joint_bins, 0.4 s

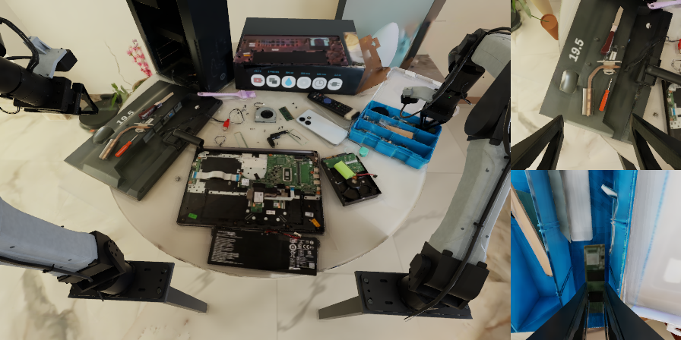R joints -20 140 126 -74 1 -76, 456 -475 44, 3 -2 -100, 83 -55 4, 18. L joints 28 84 80 -60 16 30, 323 433 209, 49 -4 -87, -8 -100 0, 70. Camera -77 -2 556, 57 5 -82, 5 -100 -3

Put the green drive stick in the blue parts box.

128 127 126 130 129 128 0 128 128 128 128 128 128 183
